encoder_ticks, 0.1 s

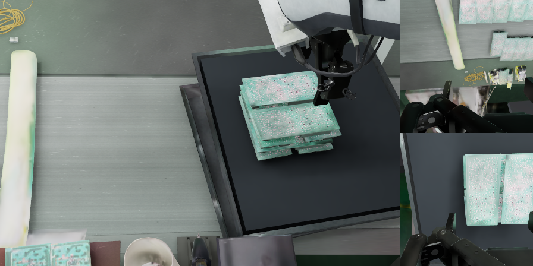R joints 16 -3 -6 -128 -1 124 90, 505 -213 254, 0 0 -100, 99 15 0, 88. L joints -1 -64 11 -160 8 126 2, 350 360 411, 50 0 -87, 1 100 1, 88. Camera -4 18 852, 56 -7 -82, -4 -100 6
2235,2009,1977,594,2036,3456,3073,88,2035,1317,2170,223,2134,3486,2073,88

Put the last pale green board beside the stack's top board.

done
